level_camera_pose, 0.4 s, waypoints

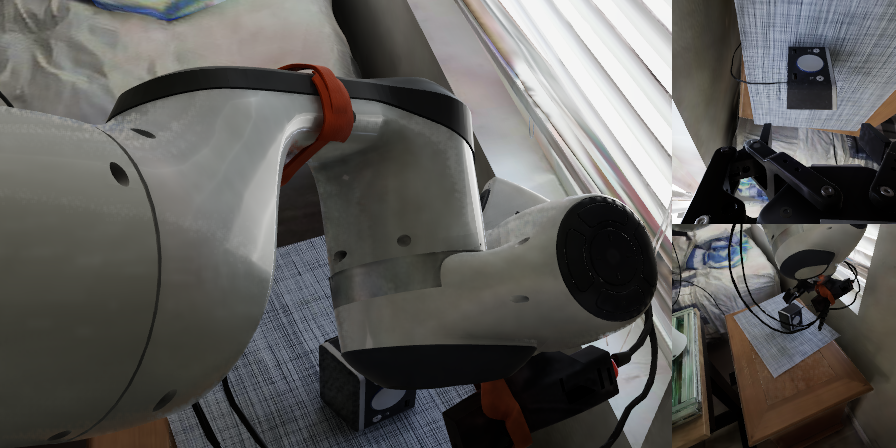R 67 607 509, -24 81 54, -90 3 -44, 87. Camera 788, 0 69 73, 100 0 0
R517652377476581554410503456087

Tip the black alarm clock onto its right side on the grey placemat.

R514652377473581552411500455087
